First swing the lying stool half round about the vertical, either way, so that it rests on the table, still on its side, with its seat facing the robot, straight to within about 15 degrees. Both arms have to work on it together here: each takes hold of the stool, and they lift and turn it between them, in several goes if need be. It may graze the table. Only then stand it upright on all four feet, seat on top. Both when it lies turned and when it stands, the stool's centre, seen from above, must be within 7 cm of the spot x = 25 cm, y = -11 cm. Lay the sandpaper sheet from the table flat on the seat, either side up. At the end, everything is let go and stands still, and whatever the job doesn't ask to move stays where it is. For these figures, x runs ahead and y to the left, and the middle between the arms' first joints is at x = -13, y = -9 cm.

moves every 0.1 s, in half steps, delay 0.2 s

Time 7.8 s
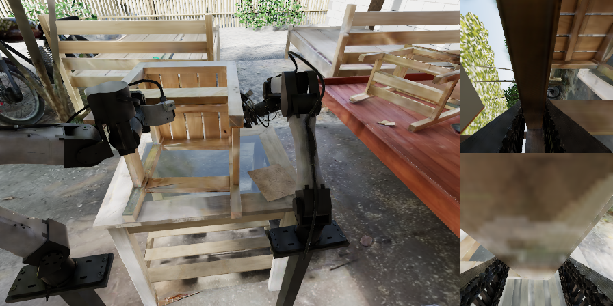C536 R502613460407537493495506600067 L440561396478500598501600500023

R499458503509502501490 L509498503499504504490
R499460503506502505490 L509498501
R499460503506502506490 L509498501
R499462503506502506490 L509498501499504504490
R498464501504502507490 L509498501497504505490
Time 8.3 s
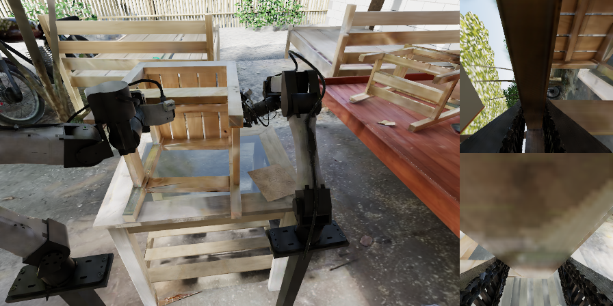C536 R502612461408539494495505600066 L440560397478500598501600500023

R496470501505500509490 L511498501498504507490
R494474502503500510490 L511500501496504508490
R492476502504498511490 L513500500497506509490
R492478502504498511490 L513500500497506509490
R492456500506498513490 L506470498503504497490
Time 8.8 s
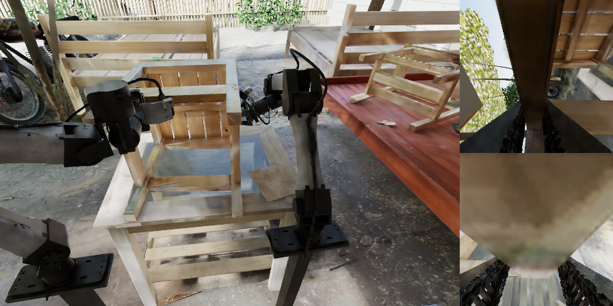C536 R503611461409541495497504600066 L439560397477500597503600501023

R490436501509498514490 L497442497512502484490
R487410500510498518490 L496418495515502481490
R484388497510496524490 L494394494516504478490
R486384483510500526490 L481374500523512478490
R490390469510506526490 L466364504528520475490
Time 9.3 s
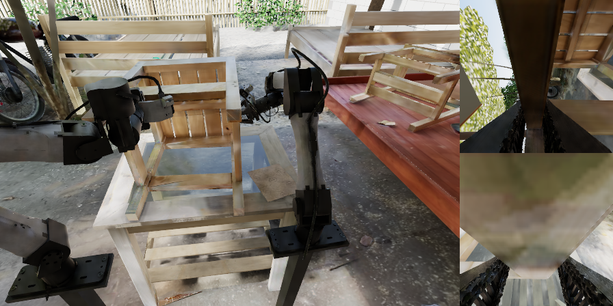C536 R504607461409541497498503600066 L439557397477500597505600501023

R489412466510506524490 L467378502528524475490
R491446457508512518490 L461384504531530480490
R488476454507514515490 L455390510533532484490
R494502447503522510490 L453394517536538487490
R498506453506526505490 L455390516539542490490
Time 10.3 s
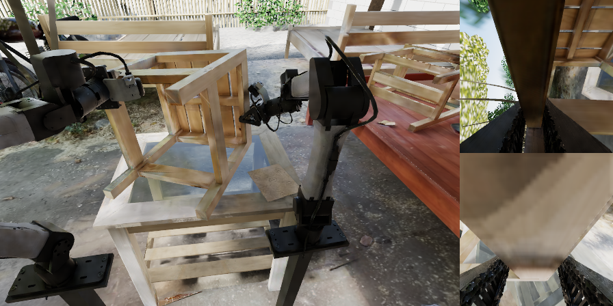C536 R513599441416545531538506592066 L426552411513505599511599494023

R495452478533538511490 L501386531553552515490
R494446481535540510490 L508396537548552514490
R492446480533540511490 L511408541544552513490
R486446481533540511490 L513414542542552512490
R484446482533542511490 L514422546539550511490
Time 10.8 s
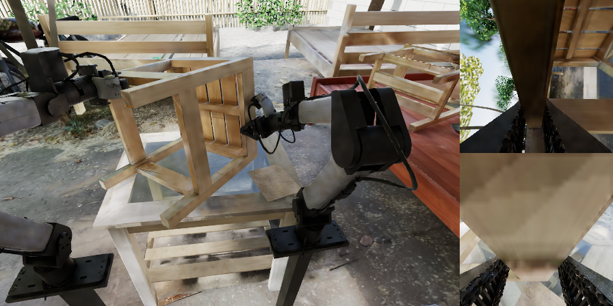C536 R516601424430548553563507577066 L423555422542508590509599487023

R484450484530544509490 L519426547538550509490
R485452486528546508490 L523430547536548508490
R489454491527548506490 L524434545533544504490
R491458497526548504490 L524436543530542503490
R494462500525550500490 L525438538530538501490
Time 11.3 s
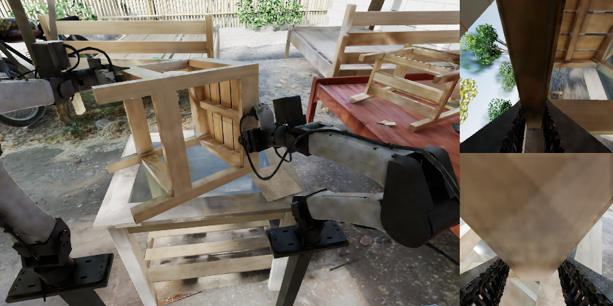C536 R515601409449548572584506554065 L426556436571508570505599484022

R498466501524552497490 L525440540527536500490
R497466499525554494490 L528440542527536500490
R499464496527558492490 L533438546525536499490
R493464498529560491490 L534444550525534499490
R487462498531560490490 L535450552522532497490
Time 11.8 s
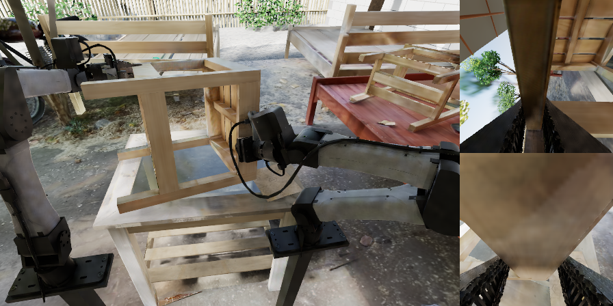C536 R514602400467547582594505534065 L433557445589505546502599485022

R483474499531554490490 L535460546522528497490
R481486500529548493490 L536470541522522497490
R487500504527536494490 L527478525521512500490
R490512509524526495490 L519486515519502500490
R496518514522518495490 L513492508517496501490
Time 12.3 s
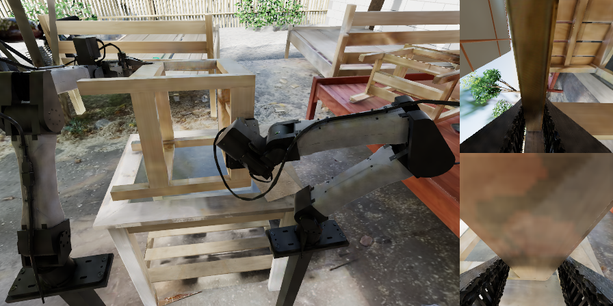C536 R509603395484547587599503516065 L438558454596502526502599486022

R495524516520516496490 L510502512516492499490
R495532516520516496490 L511510513515492500490
R493538517520514496490 L509516514515490500490
R493544513515512493490 L508526518506490500490
R495548510512510492490 L505536524497488499490
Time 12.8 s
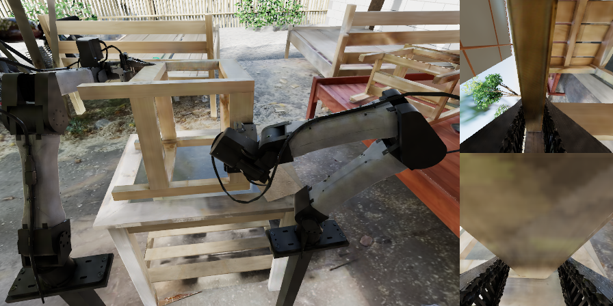C536 R509605394487547587599502514066 L439559454598501522501599489022

R494552508507508489490 L504542526492486500490
R495554506507508489490 L505546528489486499490
R495558506505508488490 L503552530485486500490
R497564503502506487490 L504556532483484499490
R499568503500506485490 L502562533479484500490
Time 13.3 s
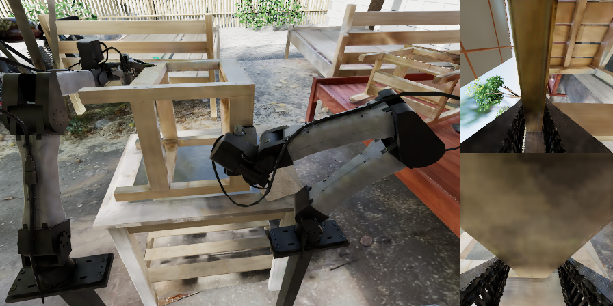C536 R509607394488545588599501513065 L439560453598500521501600491023

R500572500497504484490 L503568535477484499490
R502576499497504482490 L501572537473484500490
R501576497495504483490 L501574537473484500490
R501574497495504483490 L501572537473484500490
R502572499495504483490 L501572537472482498490
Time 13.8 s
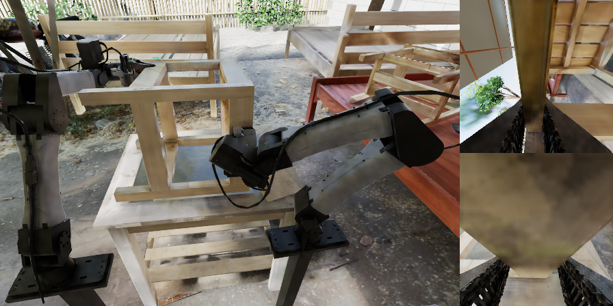C536 R509608394488545589599501513065 L439560453598500520501600492023

R502572499495504483490 L501572537472482498490
R502572499495504483490 L501572537472482498490
R502572499495504483490 L501572537470482499490
R502572499495504483490 L501574537470482499490
R502572499495504483490 L501572537470482499490
R502572499495504483490 L501572537472482498490
R511562503507506475490 L499550517485486500490
R523554505517508467490 L499526498500490500490
R525548507523508466490 L499518490504492499490
R531536507534510462490 L498514482508494500490
R538524509548512458490 L497510476510496499490
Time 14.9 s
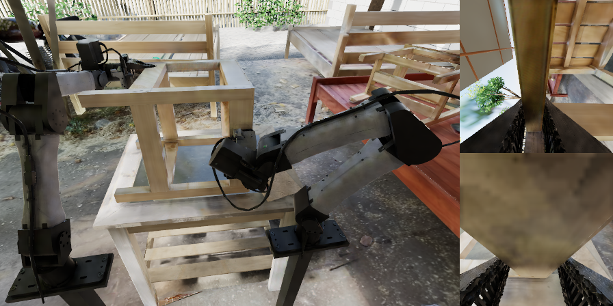C536 R509610393488543590599501513065 L439560451598500520501600494023

R535516510542512462530 L498508480508496500540
R531504513539512465530 L498506486504498499540
R526492517534514468526 L498504494500496500540
R530486522537516470500 L497500499497494499535
R528476510539510469500 L485502498498486501530
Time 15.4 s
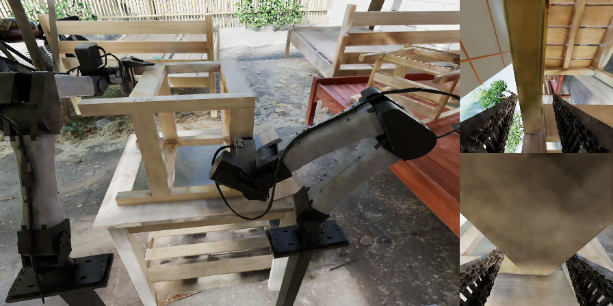C536 R508613391485541590599504515093 L440561448598499518501600499061

R527464498539504469500 L470502499496478501514
R527450479541494462500 L450492486495464504500
R530442470544488453500 L431474473495454506500
R523418459543478451500 L429442449497444509500
R518396457544472453500 L437424432498438513500
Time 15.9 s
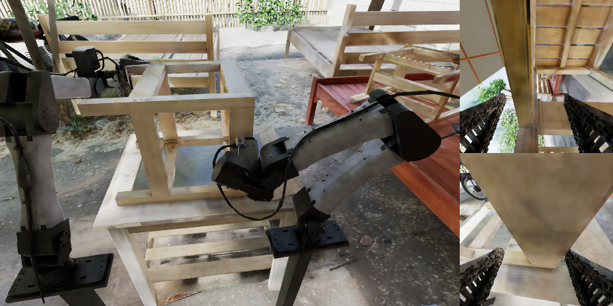C536 R506610385475544586597511522094 L436563445598501522500600497093

R520384469548472445500 L459420416495438512500
R515382481552472438500 L474426412493438511500
R502384493558474432500 L495444416488440508500
R487386498562472430500 L507458422485440505500
R478398511566474431500 L518480438482446503500
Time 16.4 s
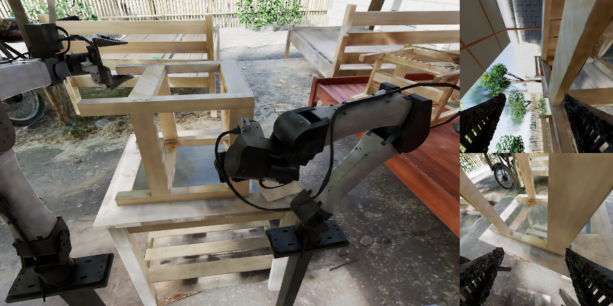C536 R503589369452550572587516547095 L429544427587504549494600502093

R471412520571476434500 L524494450482452502500
R464424526574480435500 L518506463481452500500
R468452531574490441500 L502520485480460498500
R461452542573494444500 L504520486482460497500
R457448549573494444500 L509516482486462496500
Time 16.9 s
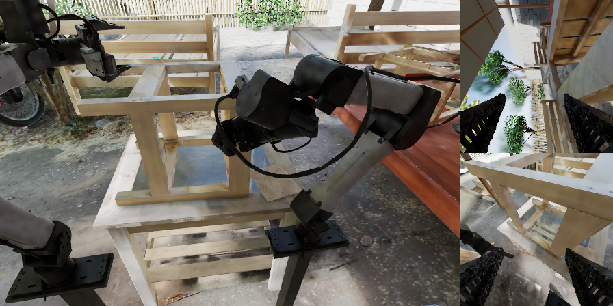C536 R502568364441554560575508566095 L437533411576507565490599501093

R450428553571494444500 L524510469489462497500
R452450547568498449500 L505504477492466496500
R448460554567500446500 L500502481494464495500
R443470566565500440500 L503506482494462495500
R440460575563502440500 L515508474494464495500
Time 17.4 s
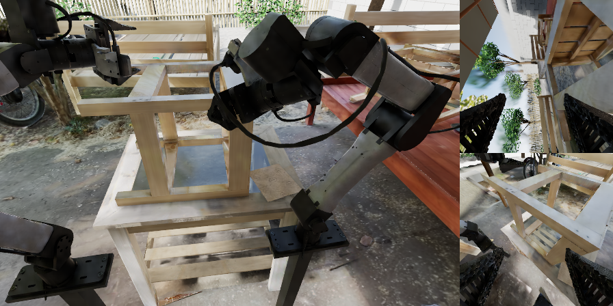C536 R499553366437553558566497575095 L445533405569510572489599496093

R435460585559500442500 L512504471496464495500
R429470594559498440500 L500502475496460495500
R425478601556498437500 L497504478498460494500
R419488611552496438500 L495506478498460494500
R416496619550496438500 L492504480500460494500
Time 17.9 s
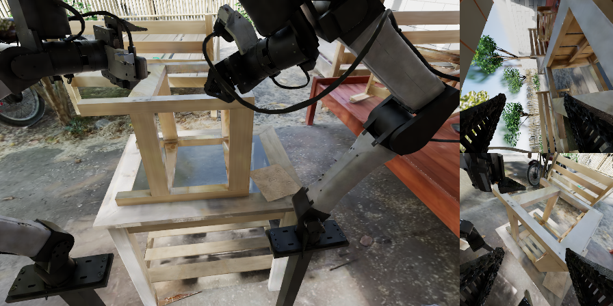C536 R497540374437551558559483579095 L454533397563512577489599494093

R415508629548496439500 L492502480500460492500
R420524613543500443500 L480502490501462491500
R423528623540502446500 L480502490501462489500
R425532635540502446500 L481504487501462489500
R431536628535508451500 L482500489503468489500
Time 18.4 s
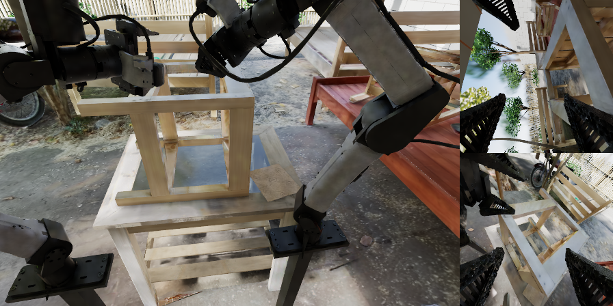C536 R490531384435551557545466582095 L461534390555514583487599492093

R428542638534508449500 L484500490503466489500
R436552618529510451500 L475500501503468489500
R443552618527516454500 L478496503503474489500
R441562634527514454500 L487504500502470487500
R444564631526518454500 L489504499502474487500
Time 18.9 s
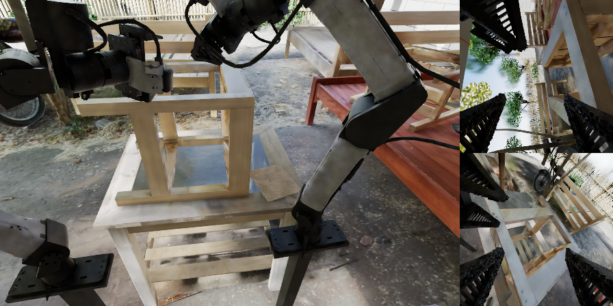C536 R487527392433549556538457582095 L464534385549513586487599492093

R447566626524522457500 L490502501502478487500
R442568637526516454500 L490502501504472486500
R448566634524520457500 L489496499505476484500
R451568631522522457500 L492496500505480484500
R454574613518524459500 L480494510503480484500
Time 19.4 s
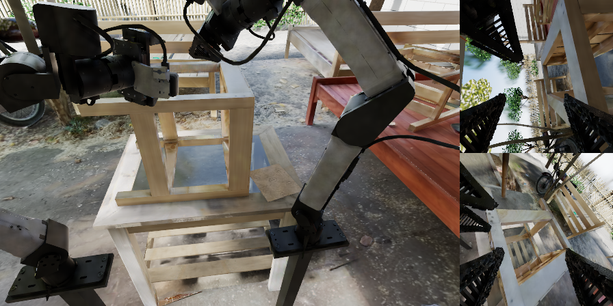C536 R485526397432548555532452582095 L466536383545514588486599492093

R451572637522520457500 L491494499505476482500
R454570640522522457500 L492494496505478482500
R454572636520524458500 L491494499503480482500
R456578621517524459500 L478492509503480482500
R462578613517526459500 L476490510503480482500
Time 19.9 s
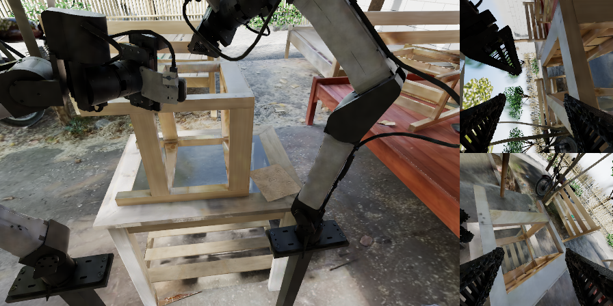C536 R483525402431547555529449581095 L469537381542513590486599492093

R464578614515528460500 L480490508503482482500
R465578616515530462500 L480490508503484482500
R467576615515528462500 L487492504504486486500
R472574632517524461500 L505502488505484488482
R476572646520518462500 L523512474505480490482
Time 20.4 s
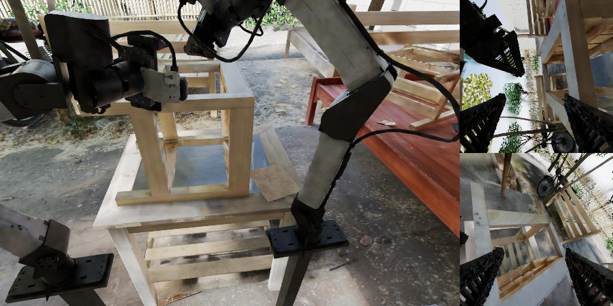C536 R478526405431548554525445580095 L467537382537511592490599492093

R485562626515518468500 L521514481504482492489
R477558622516510470500 L522522485503478495500
R480550596513508473500 L506512494503478495500
R476556612515506474500 L517522486505478494500
R472572626516504472500 L524536488505474494500
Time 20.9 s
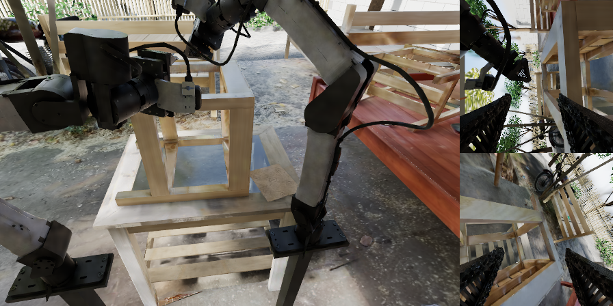C536 R476529419434548558521437575095 L474541377531508595494600494076

R469580642516502472500 L533550485505472496500
R473580622513506473500 L520536492503476497500
R478574597509508474500 L503518497503482495500
R477574595511506476500 L497518505504478492500
R475582615516504476500 L509538508504474492500
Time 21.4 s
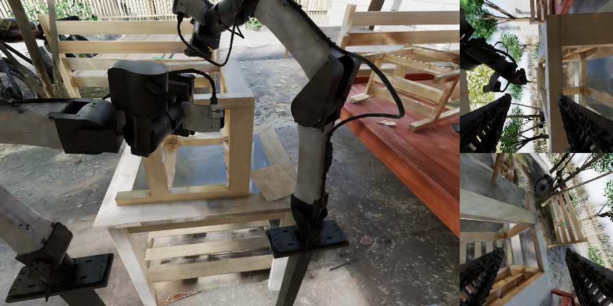C536 R473532431431545557513431571095 L481548374522506597493600495076

R479588613511508476500 L514542504502480499500
R474604623511508474500 L518554505503478501500
R477604601504510474500 L505528503503484497500
R482602591502512474500 L501520502503486495500
R482614598504512474500 L500522508502484499500
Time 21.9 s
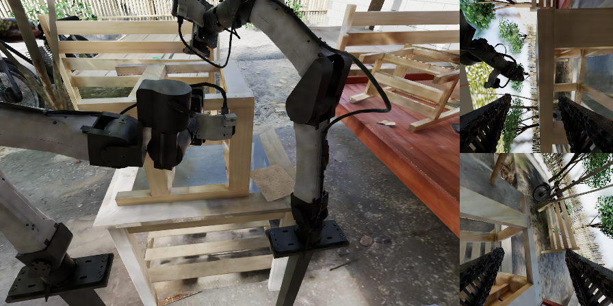C536 R469532439426539555507423564095 L484555376509504599497600497076

R485610593500514475500 L500516506503488501500
R490610587496516474500 L502516506501490504500
R485616593498516473500 L499518509501488504500
R484618597502512474500 L500522513501484504500
R487614594500514475500 L502522512502486506500
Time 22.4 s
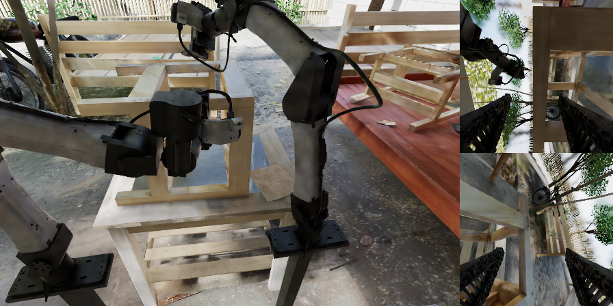C536 R467534443424537554503420560095 L484557376505503600500600497076

R491614587497518476500 L499514509502490506500
R489618585495518476500 L495510510501490504500
R490616583495518476500 L495510510502490506500
R489622585496518474500 L495514512500488508500
R493622584494520475500 L495514512501490510500
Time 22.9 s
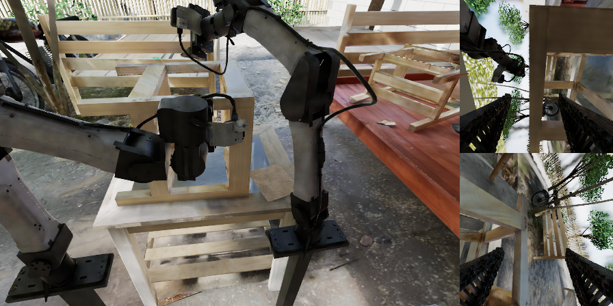C536 R465535446422534552501417555095 L486559377500501600503600499076

R495622579490520474500 L493512511499492511500
R495622579490520476500 L493510511499492511500
R494622581492520475500 L493512513499490511500
R495620579492520475500 L493512513499492511500
R494624581492520475500 L497510511500492508500
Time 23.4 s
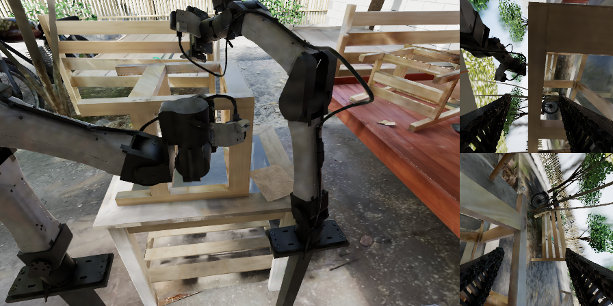C536 R464537448421533552499415553095 L485560377497501600502600499076

R495624579490522476500 L498504507500494506500
R497622576488522474500 L498502507500496506500
R497624578488522474500 L498504507500494506500
R497622576488522474500 L498504507500496506500
R497620578490520476500 L498504507500494506500
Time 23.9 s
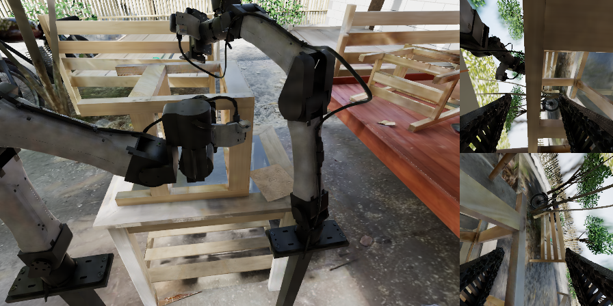C536 R463538449420533551498414552095 L485561378494501600501600499076

R497618578493520477500 L500502506501496504500
R497616578493520477500
R499618576490522476500
R498620574488522476500
R499618571488524476500
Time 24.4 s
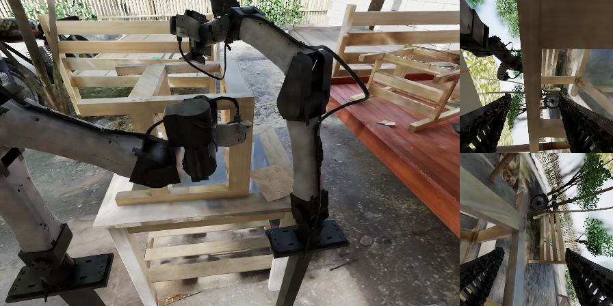C536 R462539450420532550497413550095 L485561379491500600499600500076

R499618571488524476500 L500506500
R501620571488524474500 L502508499
R503612568488524476500 L502504499
R508590558492524480500
R513556542495522485500
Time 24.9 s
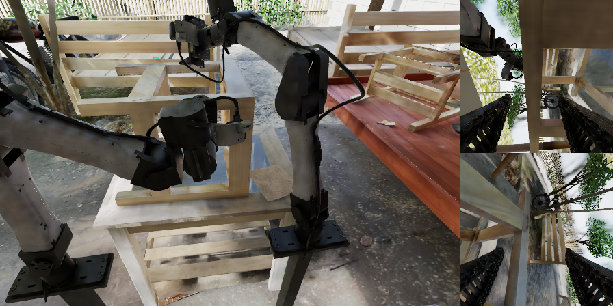C536 R461545453420535549494415552094 L485561379491500600498600500076

R517522528501518489500
R516502518503514495500
R512500513503510495500
R509498508501508497500
R505498503
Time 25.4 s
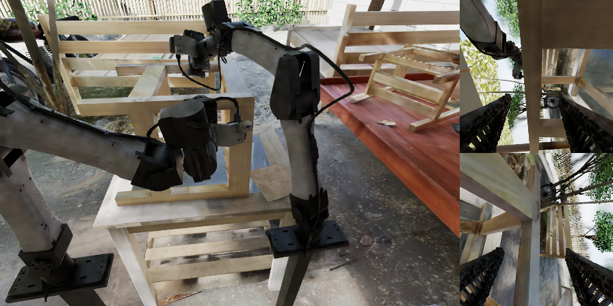C536 R462554459427542554492417555094 L485562379491500600498600500076

hold
R499496498
R499498496
R499496496
R499496496
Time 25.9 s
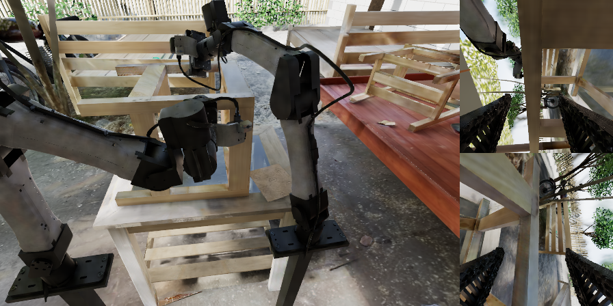C536 R463555460429543556493416554094 L485562379491500600498600500076

R499496496
R499496496
R499496498
R499496498
R499494498
R499494498
R499496498
R496508508 L498498515
R491522518 L495496531
R487534525 L493494546
R483542533 L498490547
R481546533 L506484538499506498500
R483544533 L510478531501508496500
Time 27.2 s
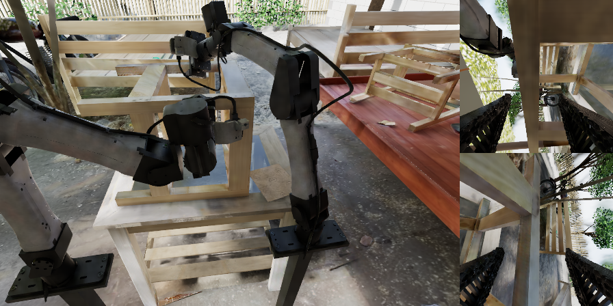C536 R462556460429543556493416554094 L483563384488500599497600499076

R486536528 L512474526500508494500
R487530525 L509476522502508493500
R486528523 L509476522502506493500
R490524520 L509476516502506493500
R488522521 L509476516502506493500
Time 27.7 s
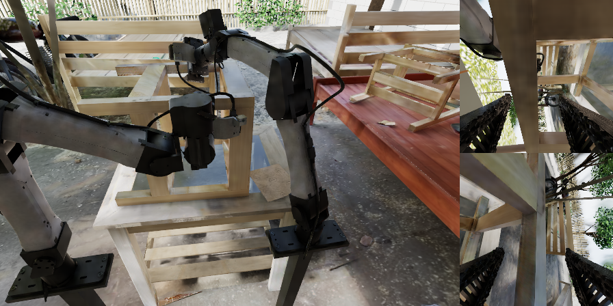C536 R460561464430544556492417555094 L482563389488501599495600499076

R486522521 L510476518502506493500
R488520521 L509476516502506493500
R489514518 L510476512501504491500
R492502513 L513476507502504493500
R493496513504500505460 L512478505502504493460
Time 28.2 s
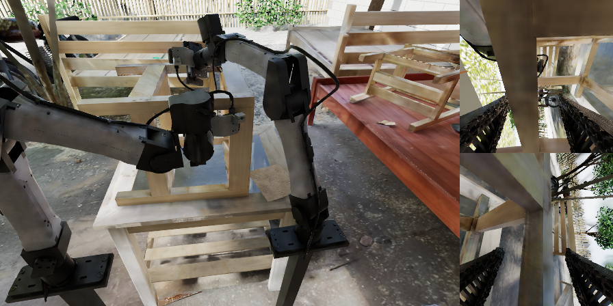C536 R459565465430545555491418556094 L482563392489501599495600499076

R493496513504500505460 L512480505500504494460
R493496513506500505460 L512480505500504494460
R493498511503500503460 L508494504499504498463
R495504506500500500460 L505496503500502500469
R497508503500500500460 L505496503500504500469
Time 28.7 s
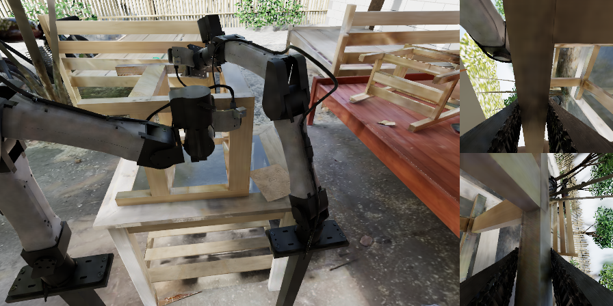C536 R458563467429543557493416554043 L483561392489501599499600499032

R497508503500500500460 L505496503500504500469
R496506501500500500460 L505496503
R497508503 L505496503
R497508503 L505496503
R496506501 L505496503
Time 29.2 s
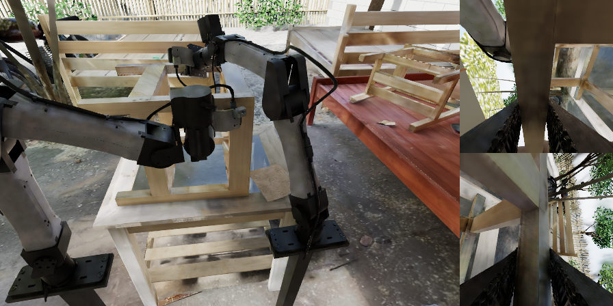C536 R458563467429543557493416554043 L482561392489501599499600499032

R496506501 L505496503
R497506503 L505496503
R497506503 L505496503
R499506503 L505496503
R499506503 L505496503
R498476501506500505490 L503482501501502497490
R498446501511498509490 L498468501503502491490
R498416501519498513490 L496454499504500486490
R498408501521498514490 L495450497504500486490
R499364498529500520490 L492428496505500484490
R501318497537500526490 L492406494508500479490
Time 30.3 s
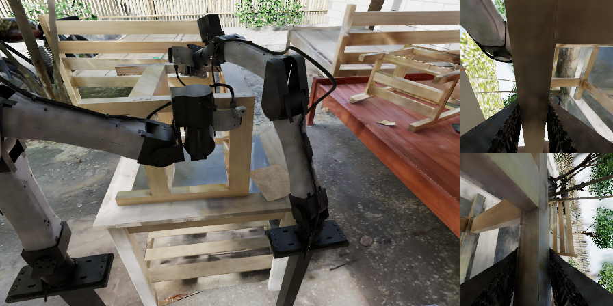C536 R458563467429543557493416554043 L482561393489501599499600499032

R501320496537500526490 L491408492508500479490
R505322490537500526490 L490412488509502481490
R512326484538500528490 L494416481510504478490
R514326483540500527490 L493418479510504478490
R516326483540500527490 L493418479510504478490
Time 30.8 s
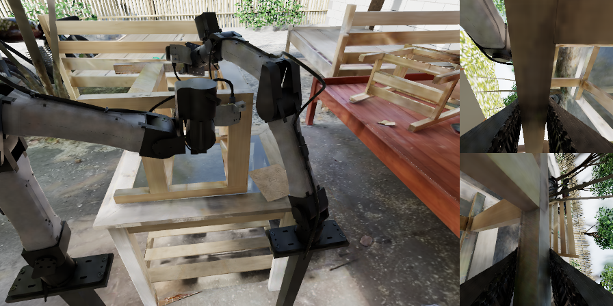C536 R456563469429544556492417556043 L482559395487502599499600498032

R516328483540500527490 L493418479510504478490
R514330483537500526490 L493420479510504478490
R514336483537500526490 L493424479509504476490
R512350486536500522490 L492434482511504474490
R531346507539512523490 L481422491513516467490
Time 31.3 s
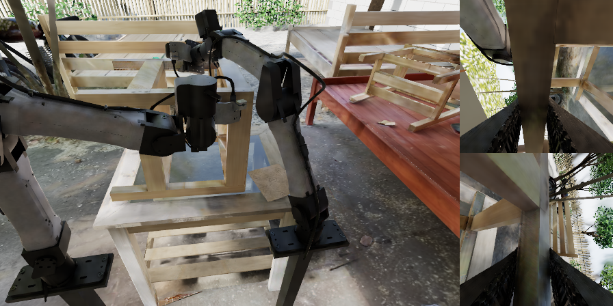C536 R456560469429542556494417555043 L482557395487502599496600498032

R551336528541524525490 L468404499514526458490
R547350529541522523490 L471414503514526458490
R559384540535530518490 L466430513514534458490
R569424554527540513490 L465452521515540460490
R562446550522538510490 L471470522513534460490
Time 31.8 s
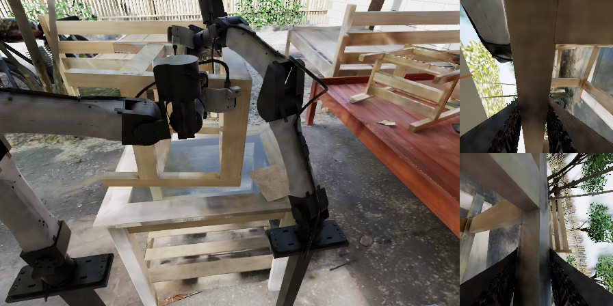C536 R460548469430536562502415552043 L480547393496500600494600500032

R569462547518542509490 L469468522513538462490
R579474544513548507490 L465464521514542464490
R592482540510556505490 L457458522516552466490
R601486533506562505490 L454450521520556469490
R605490520506564505490 L455448518521558473490
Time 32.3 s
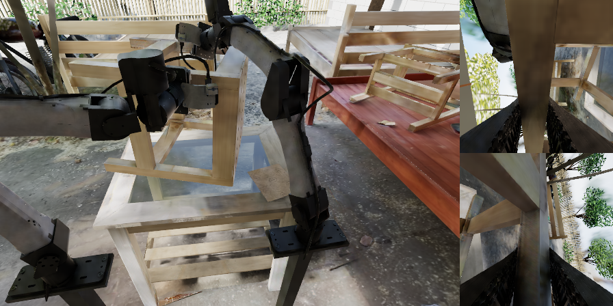C536 R471548476446537576512414550043 L472547397519500598496600500032

R605494507503564501490 L457444516523558474490
R603496493502562499490 L458448513522558476490
R598492480501560497490 L458450513523556480490
R596492466501560496490 L459460511520554483490
R594492454500558494490 L461470508517554486490
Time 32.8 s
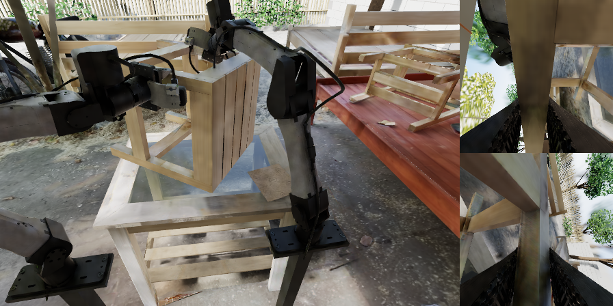C536 R485553478474541587528416548043 L462549403549504587495600498032

R595490443500560492490 L459480509515554489490
R595486435501560491490 L457488509512556490490
R590480426503562491490 L456494512508556491490
R591476421506564492490 L457502516504558492490
R588472414508564491490 L459502523504560492490
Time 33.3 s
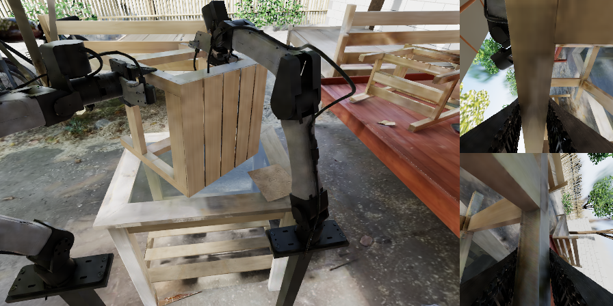C536 R495555472499545589538417542043 L453549405570506571496600496032

R590464407512568490490 L460502525504560492490
R582460395513568489490 L458502519506560492490
R574458387515566489490 L455504516506560492490
R558472390514558491490 L457512516506554492490
R538500400511550495490 L457530516503548495490
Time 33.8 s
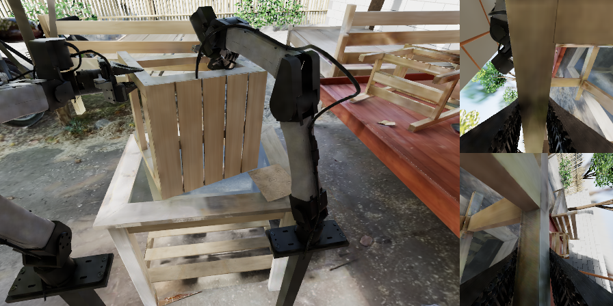C536 R505556458531546583547416528043 L443550410590504543497600495032

R518532431505534496490 L466550513499532496490
R506556458499520496490 L473564513492518496490
R499564477497512497490 L478568511491510497490
R497568482495508497490 L482570510491506497490
R497558482497508499490 L483564507493504498490
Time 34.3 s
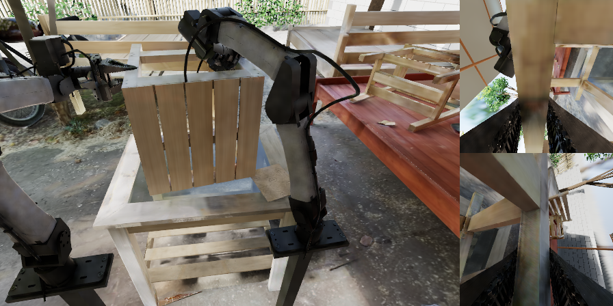C536 R509555447547541578550415515043 L439552412597501526499600500032

R501546483501506497490 L487556504
R498544482499506498490 L489556504497504497490
R497546482497504497490 L489560505495504497490
R496548480495504497490 L487560506493504498490
R496546480493502498490 L487558506492504496490
